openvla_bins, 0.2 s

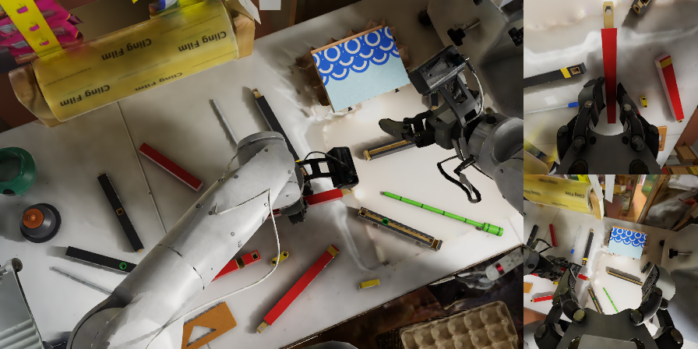R 228 -115 876, -49 -45 74, 80 -57 18, 121. L 67 54 1050, 25 23 94, 25 92 -29, 19. Camera 1063, 0 -30 -95

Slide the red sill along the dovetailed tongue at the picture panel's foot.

128 128 128 128 128 128 255 128 128 128 128 128 128 8
